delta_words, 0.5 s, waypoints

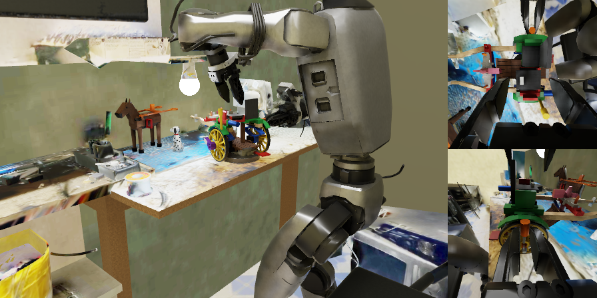R 114 217 972, -84 15 -53, -53 1 85, 11. L 25 147 927, 34 92 17, 53 -4 -85, 56. Camera 302, 0 29 96, 100 0 0

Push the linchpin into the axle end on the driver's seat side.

R down 9 tipaway 0 close 11 L right 0 tipaway 0 open 1
